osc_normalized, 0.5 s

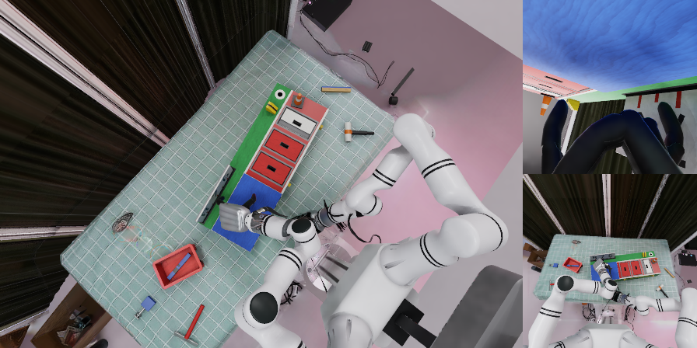R 294 13 93, 75 66 0, 3 -3 -100, 37, tips -23 90 124, -43 119 151, -31 77 82, -45 76 74, -65 69 67. L 461 21 135, 44 -67 -60, 72 66 -21, 93, tips 27 74 137, 42 156 146, 39 79 96, 49 70 65, 58 73 48. Camera 351 26 1123, 10 -11 -99, -77 -63 -1

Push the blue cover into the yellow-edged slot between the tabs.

[-0.004, 0.020, -0.007, 0.029, 0.029, -0.019, 0.16, 0.000, 0.000, 0.000, 0.000, 0.000, 0.000, 0.000, 0.000, 0.000, 0.000, 0.000, 0.000, 0.000, 0.000, 0.000, 0.000, 0.000, 0.000, 0.000, 0.000, 0.000, -0.99, 0.000, 0.000, 0.000, 0.000, 0.000, 0.000, 0.000, 0.000, 0.000, 0.000, 0.000, 0.000, 0.000, 0.000, 0.000]
